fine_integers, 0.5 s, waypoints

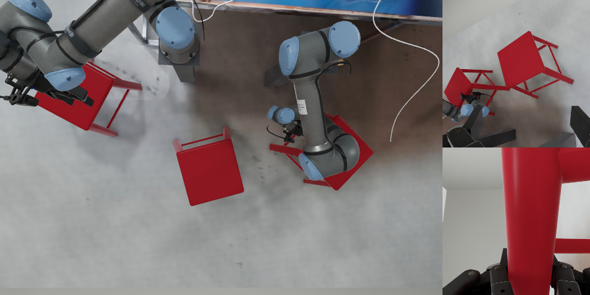R -380 -459 -361, -49 -87 -1, 1 1 -100, 38. L -258 543 275, -44 -50 -75, 3 82 -57, 87. Camera -291 192 1218, -9 -8 -99, 5 -100 7
-38015,-45938,-36126,-5089,-19426,19301,3751,-25756,54278,27465,-2206,-25822,7913,8730

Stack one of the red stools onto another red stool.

-38128,-46029,-35957,-5044,-19322,19365,5,-25757,54273,27477,-2204,-25816,7907,8731
